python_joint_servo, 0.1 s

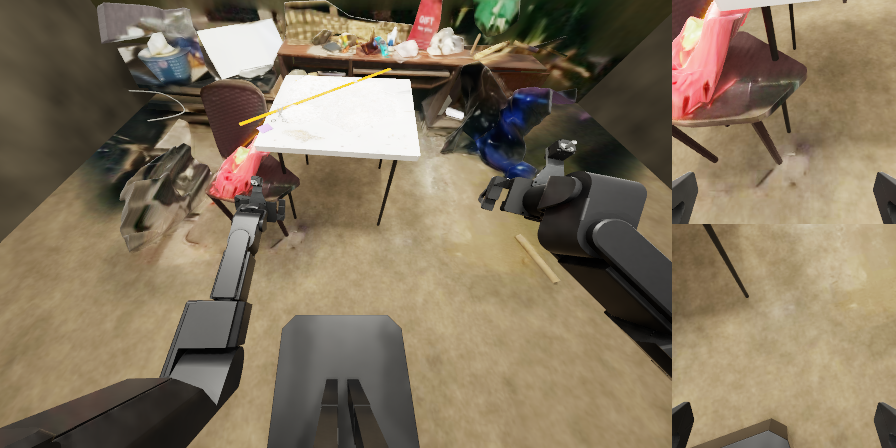R joints -8 50 21 -126 -27 -56 84, 476 -362 247, 54 -19 -82, -33 -94 1, 99. L joints 6 -9 -1 86 -1 0 -35, 607 265 83, 84 8 -54, -1 -99 -16, 99. Torso joints 40. Base. Camera 219 26 594, 50 0 -86, 0 -100 0
right.servo_j([-0.145, 0.869, 0.361, -2.194, -0.463, -0.985, 1.468])
right.gripper.move(0.099)
left.servo_j([0.098, -0.151, -0.019, 1.507, -0.011, -0.003, -0.608])
left.gripper.move(0.099)
torso.move(0.040)
base.move(0.000, 0.000, 0.000)

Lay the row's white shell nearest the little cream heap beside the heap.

base.move(0.010, -0.002, 0.007)
